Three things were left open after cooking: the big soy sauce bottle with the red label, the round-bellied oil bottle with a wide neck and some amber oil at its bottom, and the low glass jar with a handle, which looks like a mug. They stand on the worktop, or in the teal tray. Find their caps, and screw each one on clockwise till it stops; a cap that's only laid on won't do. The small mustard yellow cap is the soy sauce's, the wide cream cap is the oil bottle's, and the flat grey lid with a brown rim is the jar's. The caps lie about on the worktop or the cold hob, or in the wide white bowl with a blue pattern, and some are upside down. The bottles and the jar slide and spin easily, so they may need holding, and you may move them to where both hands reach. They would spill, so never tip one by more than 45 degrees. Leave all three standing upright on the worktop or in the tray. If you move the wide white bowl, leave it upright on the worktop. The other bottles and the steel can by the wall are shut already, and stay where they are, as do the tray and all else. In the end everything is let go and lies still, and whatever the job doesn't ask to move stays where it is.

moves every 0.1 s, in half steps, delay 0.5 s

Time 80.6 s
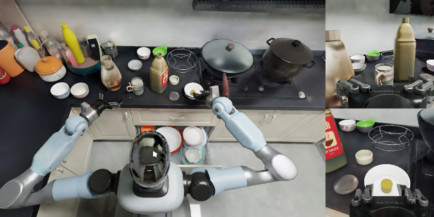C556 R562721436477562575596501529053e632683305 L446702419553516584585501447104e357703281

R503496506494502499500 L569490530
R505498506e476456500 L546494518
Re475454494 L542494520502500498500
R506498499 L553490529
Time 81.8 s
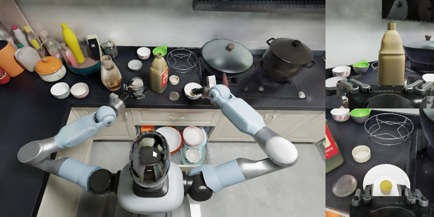C556 R562718439482571568597500526053e619653309 L478697433552511585585500447104e362701323

L513500509
Re476470498 L511500507
Re468462497 L509500507
R506500499 L509498507
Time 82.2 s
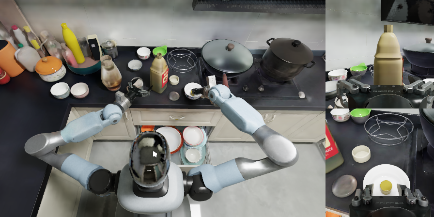C556 R562718439482571568597500526053e615648308 L485697436552509585585500448104e365701331

R504502500 L509498507
Re474474498 L509498507502500500500
Re468468499 L507498505
R504498500
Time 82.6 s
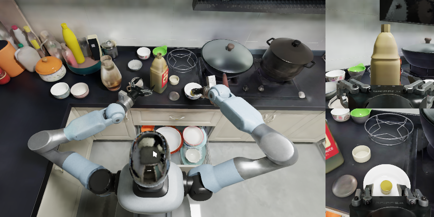C556 R562718439482571568597500526053e611643307 L488697437552509585585500448104e367701334

hold
hold
hold
hold
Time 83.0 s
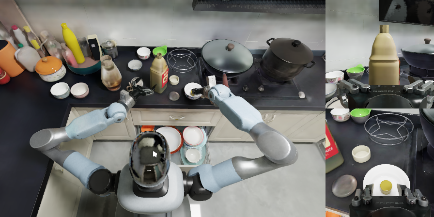C556 R562719439482571568597500526053e608639306 L490696438552508585585500447104e368701336

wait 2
R501520512 L514504525
R500540522 L530506550
R499538516e483494532 L526506544
R495536516e481492532 L524504546
R496540520 L529504552
R497544514 L528508548
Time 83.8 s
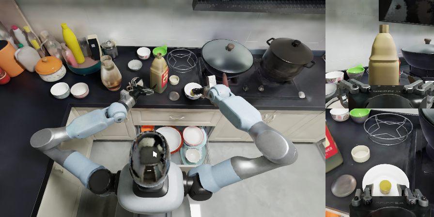C556 R562719440482571568597500525053e606638308 L491696440552508585585500448104e370701339

R497530512 L520506540
R497522512 L517504535
R497518510 L515502529
R499514508 L512502523
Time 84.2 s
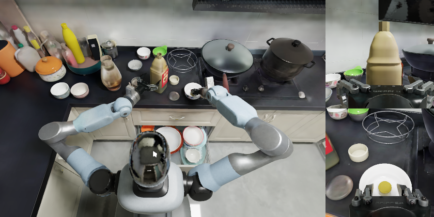C556 R562729444482571568597501525053e604638314 L498698451552508585585500448104e377701348

R499512506 L510502517
R498508504 L505502510
R498506504 L505500508
R500506504 L507500507
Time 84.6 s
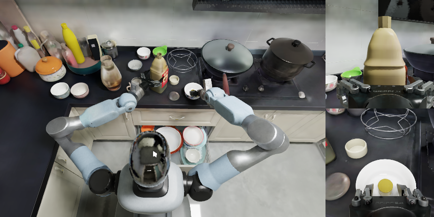C556 R561733446482571568597501525053e603639318 L502698458552509585585500448104e381701353

R500506504 L507500509
R498506504 L507502509
R498506504 L507502509
R498508504 L507502507
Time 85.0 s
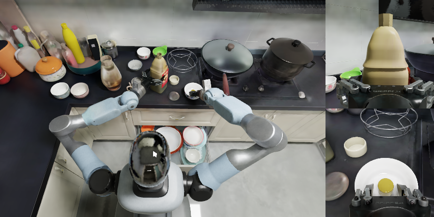C556 R561735447482571568597501525053e603639320 L503699460552509585585500448104e383701355

R500504502500500498460 L502500504500500498460
R500502502500500498460 L500500502500500500460
R500500502500500500460 L500500500500500500460
R500500500500500500466 L502500498500502500460
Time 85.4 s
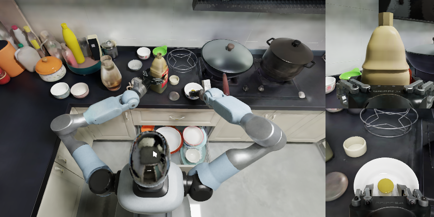C556 R561736448482571568597501525053e603640321 L504699462552509585585500448104e384701356

R500500500500500500466 L502498498500502500460
R498500500500500500466 L502498500500500500460
hold
hold
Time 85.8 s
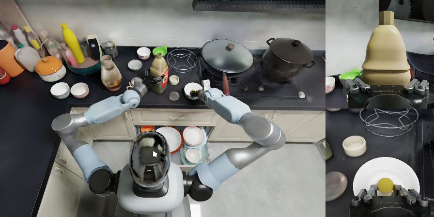C556 R561737448482572568597500525035e602640321 L504699462552508585585500448087e385701356

hold
hold
hold
hold
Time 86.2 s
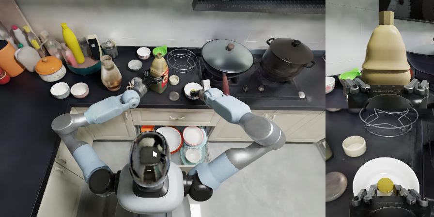C556 R561736448482572568597500525035e602640321 L504699462552508585585500448087e385701356

R502470496 L500466498506500497490
R501436494 L500432498511500493490
R496404498504490500490 L502412496511510493490
R490394497504480500490 L501394492511520491490
R482406498506480501490 L489404487511522491490
R472422498508480503490 L482428483511522493490
R463438493506478503490 L486446481508522495490
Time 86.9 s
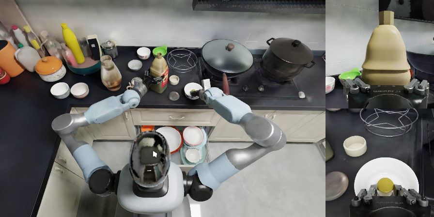C556 R560729446481572566596500527035e602638318 L505698462554508584584500446087e384700356

R459440496506480503490e475476488 L490450475508524495490
R456440498506480503490e463470493 L488448473509524493490
R460444498506482499490 L486450473509522493490
R462448497504482502490 L488454473507522493490
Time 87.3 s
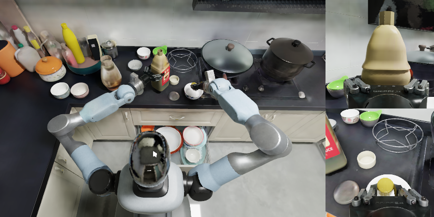C556 R556714445472570565592500540035e602636312 L506690458567506574575499433087e381699353

R449444496504478502490 L489456471505524493490
R452444500504478502490e469480509 L490458473508524495490
R454446500504478502490e461478513 L488458475508522495490
R460446504502478500490 L488458475505522493490
